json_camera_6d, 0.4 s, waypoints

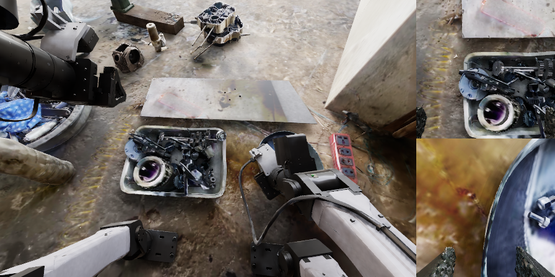R 182 118 525, -1 14 99, 85 -52 8, 49. L -220 -89 344, 7 1 100, 99 7 -7, 94. Camera 557, -5 -47 -88
{"right": {"position": [0.182, 0.118, 0.525], "rotation": [-0.529, -0.841, 0.118, 0.849, -0.522, 0.083], "gripper": 0.049}, "left": {"position": [-0.220, -0.089, 0.344], "rotation": [0.075, -0.997, 0.004, 0.995, 0.074, -0.074], "gripper": 0.094}}

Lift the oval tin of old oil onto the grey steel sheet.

{"right": {"position": [0.184, 0.122, 0.529], "rotation": [-0.521, -0.842, 0.139, 0.854, -0.516, 0.076], "gripper": 0.000}, "left": {"position": [-0.220, -0.089, 0.344], "rotation": [0.074, -0.997, 0.004, 0.995, 0.074, -0.074], "gripper": 0.094}}
